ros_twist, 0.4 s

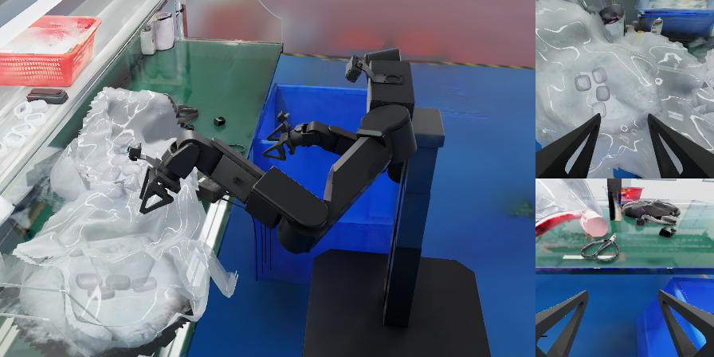R 368 -227 4, 92 0 -39, 1 -100 1, 99. L 550 478 262, 59 34 -73, 33 -93 -17, 67. Camera 103 1563 1107, 12 -82 -56, -99 -15 0

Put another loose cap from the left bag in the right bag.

right_twist: {linear: {x: 0.000, y: 0.000, z: 0.000}, angular: {x: 0.00, y: 0.00, z: 0.00}}
right_gripper: {position: 0.100}
left_twist: {linear: {x: -0.038, y: 0.068, z: -0.075}, angular: {x: 0.03, y: 0.11, z: 0.15}}
left_gripper: {position: 0.068}
